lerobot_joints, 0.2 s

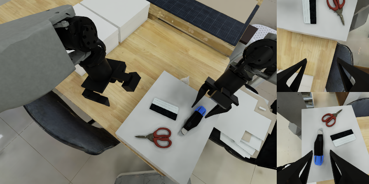R joints -37 -46 62 104 0 -4 82, 401 -75 155, -40 43 -81, 74 67 -1, 48. L joints 43 58 -62 -106 -7 12 78, 471 200 169, -15 -26 -95, -87 48 0, 88. Camera 277 169 578, 42 -10 -90, -8 -99 8
{"right_j1.pos": -37.5, "right_j2.pos": -46.3, "right_j3.pos": 61.7, "right_j4.pos": 104.4, "right_j5.pos": 0.2, "right_j6.pos": -3.9, "right_j7.pos": 82.1, "right_grip.pos": 54, "left_j1.pos": 42.6, "left_j2.pos": 58.0, "left_j3.pos": -62.4, "left_j4.pos": -105.8, "left_j5.pos": -7.2, "left_j6.pos": 12.0, "left_j7.pos": 78.4, "left_grip.pos": 97}

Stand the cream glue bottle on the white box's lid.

{"right_j1.pos": -44.0, "right_j2.pos": -44.1, "right_j3.pos": 61.9, "right_j4.pos": 96.5, "right_j5.pos": -3.7, "right_j6.pos": 1.9, "right_j7.pos": 87.4, "right_grip.pos": 75, "left_j1.pos": 42.6, "left_j2.pos": 58.0, "left_j3.pos": -62.4, "left_j4.pos": -105.8, "left_j5.pos": -7.2, "left_j6.pos": 12.0, "left_j7.pos": 78.4, "left_grip.pos": 98}
